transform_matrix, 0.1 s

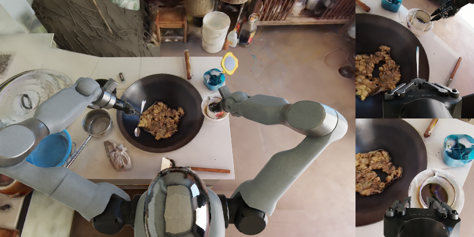R 538 -183 166, 40 22 -89, 45 -89 -2, 35. L 448 192 270, 3 -59 -81, -76 -54 37, 3. Camera -12 -9 1210, 42 2 -91, 0 -100 -2
right matrix: 0.798 0.452 0.399 0.538 0.397 -0.892 0.218 -0.183 0.454 -0.016 -0.891 0.166; gripper: 0.035
left matrix: 0.651 -0.758 0.034 0.448 -0.598 -0.540 -0.592 0.192 0.467 0.366 -0.805 0.270; gripper: 0.003

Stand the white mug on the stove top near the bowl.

right matrix: 0.802 0.448 0.395 0.544 0.396 -0.894 0.209 -0.182 0.447 -0.011 -0.895 0.149; gripper: 0.036
left matrix: 0.647 -0.762 0.026 0.444 -0.628 -0.552 -0.548 0.218 0.432 0.339 -0.836 0.269; gripper: 0.000
